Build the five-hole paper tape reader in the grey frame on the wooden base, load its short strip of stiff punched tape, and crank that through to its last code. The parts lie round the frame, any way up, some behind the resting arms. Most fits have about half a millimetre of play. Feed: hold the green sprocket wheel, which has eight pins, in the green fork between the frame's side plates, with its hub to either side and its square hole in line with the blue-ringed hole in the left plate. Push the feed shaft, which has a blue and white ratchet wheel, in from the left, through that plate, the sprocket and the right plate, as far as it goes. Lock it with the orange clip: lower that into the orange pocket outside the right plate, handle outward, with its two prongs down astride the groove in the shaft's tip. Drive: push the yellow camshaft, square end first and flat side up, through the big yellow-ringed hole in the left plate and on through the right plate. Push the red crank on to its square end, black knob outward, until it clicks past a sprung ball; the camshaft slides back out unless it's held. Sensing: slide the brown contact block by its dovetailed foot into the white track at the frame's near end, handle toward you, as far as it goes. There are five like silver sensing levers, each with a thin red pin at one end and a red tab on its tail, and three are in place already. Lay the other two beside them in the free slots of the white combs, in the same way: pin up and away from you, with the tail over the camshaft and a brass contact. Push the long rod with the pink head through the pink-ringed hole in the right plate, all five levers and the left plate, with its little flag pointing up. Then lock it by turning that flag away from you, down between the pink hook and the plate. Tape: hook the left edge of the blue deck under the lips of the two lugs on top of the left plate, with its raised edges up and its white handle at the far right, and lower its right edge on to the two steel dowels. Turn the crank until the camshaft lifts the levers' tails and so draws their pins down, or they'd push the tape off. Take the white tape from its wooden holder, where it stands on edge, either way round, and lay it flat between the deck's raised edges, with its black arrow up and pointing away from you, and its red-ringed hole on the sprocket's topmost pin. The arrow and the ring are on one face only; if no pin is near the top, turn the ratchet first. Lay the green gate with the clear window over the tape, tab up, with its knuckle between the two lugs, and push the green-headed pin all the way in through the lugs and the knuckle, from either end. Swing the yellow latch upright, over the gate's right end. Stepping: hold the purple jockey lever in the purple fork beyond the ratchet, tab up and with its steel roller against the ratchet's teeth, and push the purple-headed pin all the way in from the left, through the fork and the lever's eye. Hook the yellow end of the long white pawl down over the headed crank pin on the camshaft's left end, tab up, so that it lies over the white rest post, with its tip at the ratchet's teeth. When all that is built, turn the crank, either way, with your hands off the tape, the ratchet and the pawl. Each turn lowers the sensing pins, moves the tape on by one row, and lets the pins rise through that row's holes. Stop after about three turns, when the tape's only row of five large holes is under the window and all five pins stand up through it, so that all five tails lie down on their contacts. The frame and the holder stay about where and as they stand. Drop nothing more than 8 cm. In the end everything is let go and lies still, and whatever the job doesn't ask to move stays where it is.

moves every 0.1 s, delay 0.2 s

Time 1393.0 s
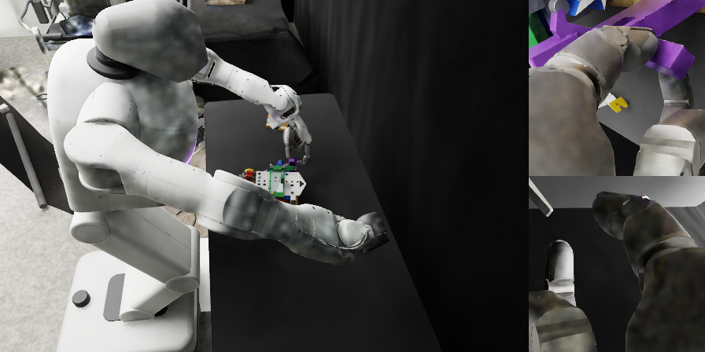C546 R571730419499585553400501497026e486647374 L528741497472575440589544514009e444671548

R501507497498500500500
R500506497
R500505497e498508497
R500505498499500500500e498509497
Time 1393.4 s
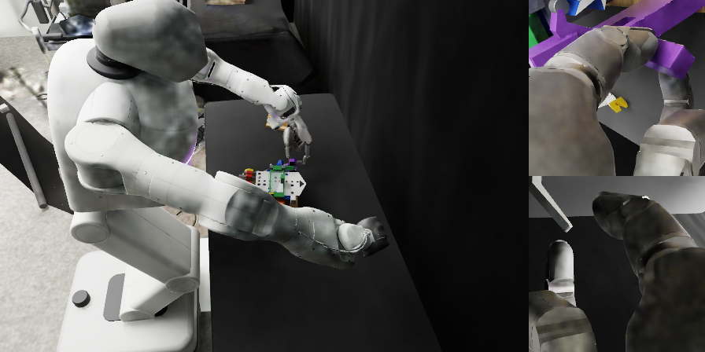C546 R571733418499586551400501497026e486650374 L528741497472575440589544514009e444671548

R501506497
R501504497
R500504499499500501500
R500503499
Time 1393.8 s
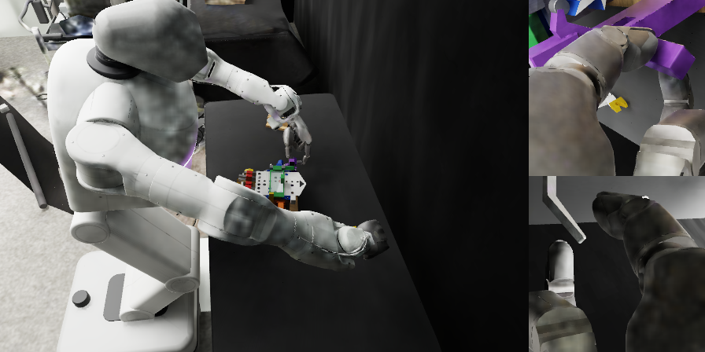C546 R571735417499586550400501497026e485653374 L528741497472575440589544514009e444671548

R500503499
R501503498
R500503499
R500503499499500500500
